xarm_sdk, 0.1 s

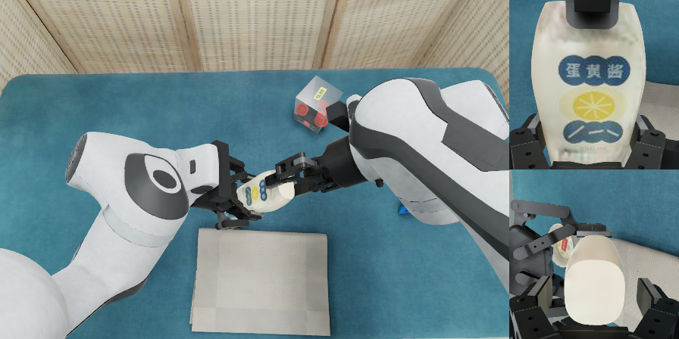R 448 -82 264, -6 70 -71, 6 -71 -70, 66. L 444 -27 203, 6 -71 -70, -100 -9 0, 58. Camera 236 -24 863, 38 0 -93, 1 -100 1
right.set_servo_cartesian([448.1, -81.7, 263.7, -135.5, 0.2, 4.9])
right.set_gripper_position(658)
left.set_servo_cartesian([444.4, -27.3, 203.3, 179.9, -45.2, -84.8])
left.set_gripper_position(576)

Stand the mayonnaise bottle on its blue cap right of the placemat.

right.set_servo_cartesian([447.7, -73.9, 255.5, -134.8, -0.3, 5.1])
right.set_gripper_position(660)
left.set_servo_cartesian([444.5, -27.4, 203.5, 180.0, -45.2, -84.8])
left.set_gripper_position(177)
